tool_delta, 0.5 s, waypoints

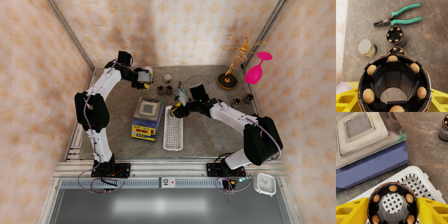R 46 718 419, -70 66 26, 50 19 85, 50. L -121 681 585, 64 71 29, -3 40 -91, 50. Camera 852, 0 87 49, 100 0 0

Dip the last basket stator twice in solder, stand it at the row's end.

R546493470526513473457 L481462542513548467459
